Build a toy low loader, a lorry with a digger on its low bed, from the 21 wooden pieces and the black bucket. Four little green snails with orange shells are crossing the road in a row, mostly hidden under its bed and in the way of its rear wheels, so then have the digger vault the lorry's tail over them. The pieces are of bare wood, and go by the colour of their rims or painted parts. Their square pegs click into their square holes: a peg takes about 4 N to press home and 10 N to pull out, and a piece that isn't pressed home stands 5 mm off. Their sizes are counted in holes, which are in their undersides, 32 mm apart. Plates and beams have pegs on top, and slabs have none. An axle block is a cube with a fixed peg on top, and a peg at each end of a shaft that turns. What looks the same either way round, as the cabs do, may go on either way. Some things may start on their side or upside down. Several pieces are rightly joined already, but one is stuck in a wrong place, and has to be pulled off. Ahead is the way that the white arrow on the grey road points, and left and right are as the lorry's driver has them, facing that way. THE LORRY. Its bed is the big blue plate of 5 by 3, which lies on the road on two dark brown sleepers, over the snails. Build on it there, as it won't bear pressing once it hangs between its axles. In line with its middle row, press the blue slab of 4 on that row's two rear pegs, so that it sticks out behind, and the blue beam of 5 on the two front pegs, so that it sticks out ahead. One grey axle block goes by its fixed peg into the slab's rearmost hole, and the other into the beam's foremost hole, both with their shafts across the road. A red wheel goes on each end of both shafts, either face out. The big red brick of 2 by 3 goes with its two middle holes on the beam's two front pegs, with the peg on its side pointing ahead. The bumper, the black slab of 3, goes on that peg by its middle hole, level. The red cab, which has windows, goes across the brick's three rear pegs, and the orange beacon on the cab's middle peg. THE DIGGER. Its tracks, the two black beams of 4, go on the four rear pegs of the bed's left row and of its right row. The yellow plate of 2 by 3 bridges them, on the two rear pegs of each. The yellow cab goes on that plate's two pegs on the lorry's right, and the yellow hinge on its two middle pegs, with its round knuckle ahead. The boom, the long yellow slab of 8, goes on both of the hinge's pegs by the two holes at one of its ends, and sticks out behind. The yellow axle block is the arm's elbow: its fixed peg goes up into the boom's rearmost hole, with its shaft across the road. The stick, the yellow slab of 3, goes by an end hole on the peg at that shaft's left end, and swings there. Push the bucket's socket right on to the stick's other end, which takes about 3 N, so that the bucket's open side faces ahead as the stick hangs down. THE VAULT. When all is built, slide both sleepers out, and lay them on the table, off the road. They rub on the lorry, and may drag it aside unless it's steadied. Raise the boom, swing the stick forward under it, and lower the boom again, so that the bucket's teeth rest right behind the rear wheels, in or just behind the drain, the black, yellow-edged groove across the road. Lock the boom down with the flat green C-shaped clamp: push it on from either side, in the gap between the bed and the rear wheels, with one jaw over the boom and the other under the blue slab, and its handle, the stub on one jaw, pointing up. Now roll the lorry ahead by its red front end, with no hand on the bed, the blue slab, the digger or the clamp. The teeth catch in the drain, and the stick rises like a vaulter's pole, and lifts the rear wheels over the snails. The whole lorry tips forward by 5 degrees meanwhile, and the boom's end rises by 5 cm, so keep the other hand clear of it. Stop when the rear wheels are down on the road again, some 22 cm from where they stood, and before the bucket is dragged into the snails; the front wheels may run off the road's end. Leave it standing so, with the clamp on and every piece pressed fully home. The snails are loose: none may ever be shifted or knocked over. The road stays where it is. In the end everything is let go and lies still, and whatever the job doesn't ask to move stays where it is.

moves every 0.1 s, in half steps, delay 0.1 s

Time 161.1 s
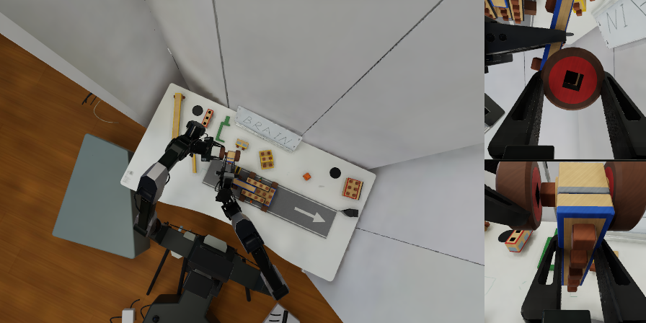C584 R484813286516504599597517484031 L477803290577563489516499599051

L498496500
L498496500
L498496500
L498496500
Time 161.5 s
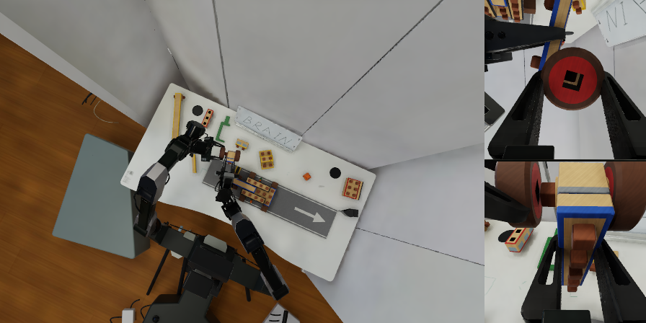C584 R484813286516504599597517484031 L477803290577563489516498599051

hold
hold
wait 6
L494504499498500502490
L489506496
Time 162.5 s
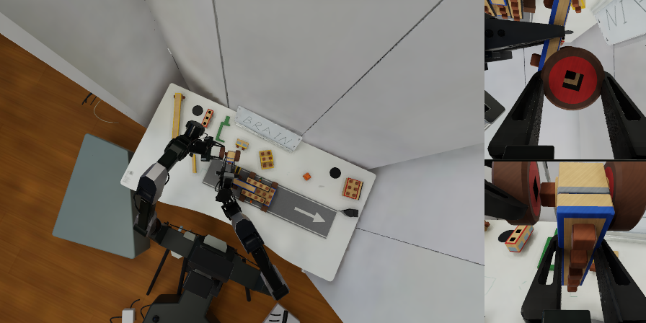C584 R484813286516504599597517484031 L476803290577563489516498599051

L491506498
L502506498
L510504500500500502490
L510506500
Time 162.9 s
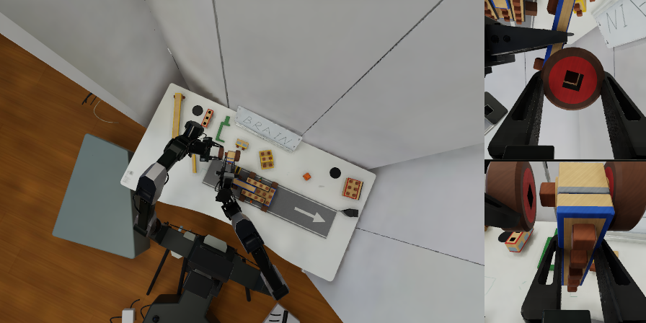C584 R484813286516504599597517484031 L476803289576564489516498599051

L508504498
L506506499
L504506499
L504504499
L502504500
L502504500
L502504500
L502504500
L502504500
L502504500
L502504500
L502504500
hold
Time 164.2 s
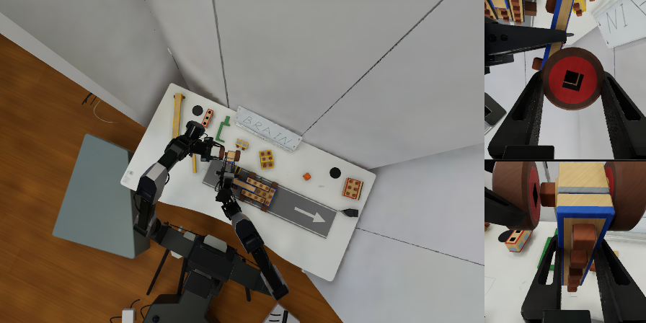C584 R484813286516504599597517484031 L476804289576564489516498599051

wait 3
L500498502500500498490
L499494504
L500496502
L504500499
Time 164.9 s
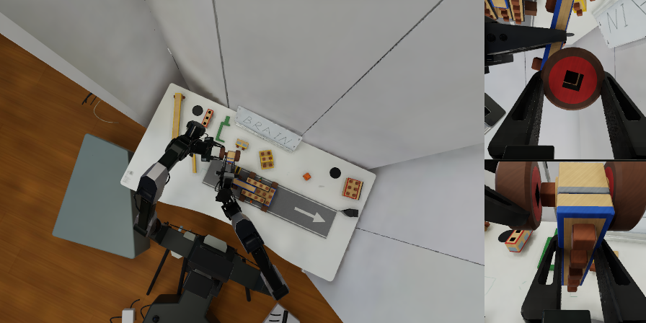C584 R484813286516504599597517484031 L477803289576564488516498599051

L504502499
L504500499
L504502499
L506502499
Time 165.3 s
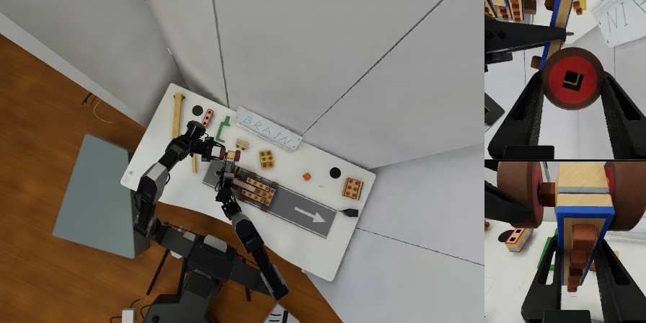C584 R484813286516504599597517484031 L477803289576564488516499599051

L510502498
L514504497
R481496498500492500490 L521500492499504496490
R464494495502486498490 L524498489499506494490
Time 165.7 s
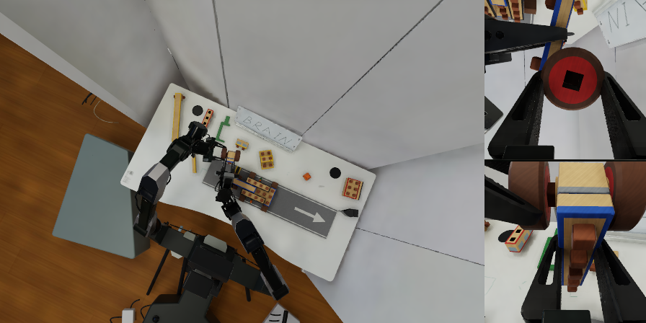C584 R484814286515505599597517484031 L479804289576564488516499599051

R466494495502488498490 L522498489499506494490
R456494493502484500490 L523496485501508494490
R447494488502482500490 L523494483501508494490
R438492488502480500490 L525494483501510494490
